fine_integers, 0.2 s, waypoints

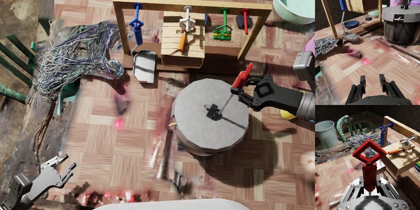R 394 -178 373, 46 82 -33, 86 -51 -5, 22. L 264 284 132, 69 -69 -20, -71 -71 0, 30. Camera 127 20 967, 35 -1 -94, -2 -100 0
39373,-17755,37295,-18934,-10427,-13037,2189,26393,28395,13159,19630,-8099,15951,2968

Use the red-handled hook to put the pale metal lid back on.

39366,-17747,37018,-18979,-10433,-12967,0,26396,28420,13147,19636,-8098,15952,3032
